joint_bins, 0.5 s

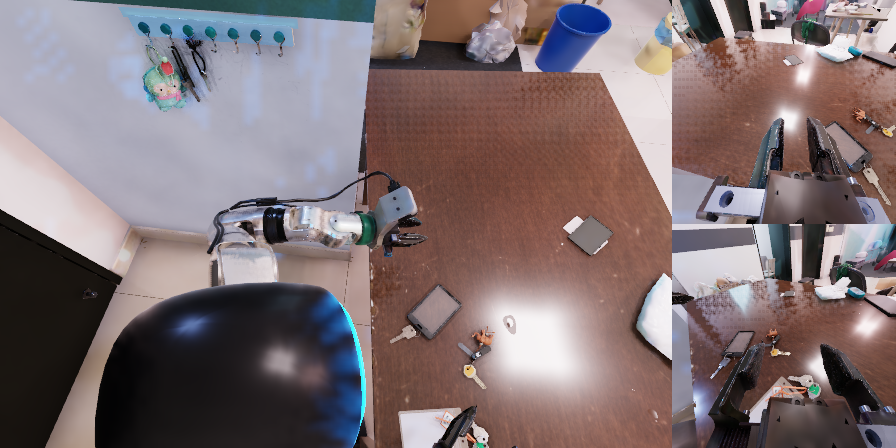R joints -5 -20 -2 -12 23 14 33, 309 -109 111, 79 59 -14, 58 -80 -15, 71. L joints 11 45 15 -34 -51 30 11, 298 236 134, 94 -5 -33, -5 -100 1, 26. Camera 84 -14 711, 9 46 -89, 98 -19 0

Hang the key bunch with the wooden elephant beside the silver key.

128 128 128 128 128 128 128 255 80 132 79 163 147 129 98 91
